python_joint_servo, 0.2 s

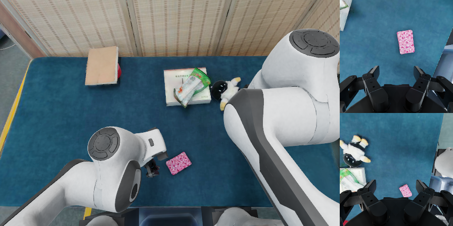R joints 1 -41 0 -154 0 112 46, 321 -245 299, -2 -1 -100, -100 -1 2, 85. L joints -24 -30 -19 -174 -34 152 16, 257 42 149, 7 -21 -98, -95 -31 0, 73. Camera 131 -23 871, 37 -1 -93, -6 -100 -2
right.servo_j([0.013, -0.719, 0.006, -2.694, -0.002, 1.950, 0.799])
right.gripper.move(0.085)
left.servo_j([-0.410, -0.527, -0.327, -3.034, -0.600, 2.648, 0.273])
left.gripper.move(0.073)

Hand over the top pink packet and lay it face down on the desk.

left.servo_j([-0.512, -0.385, -0.358, -3.027, -0.775, 2.833, 0.287])
